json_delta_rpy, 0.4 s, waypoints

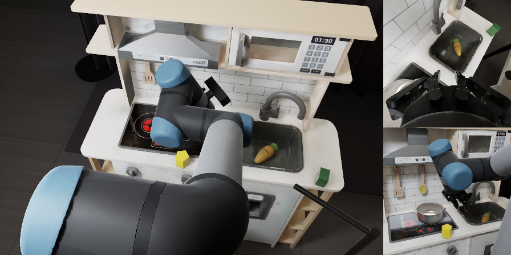R 405 25 78, 18 -41 -89, -82 -56 10, 40. Camera -202 2 856, 61 10 -78, 17 -99 0

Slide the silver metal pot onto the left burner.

{"arm": {"position": {"x": -3.2, "y": 118.1, "z": 18.8}, "rotation": {"roll": 3.4, "pitch": -4.5, "yaw": -3.9}}}
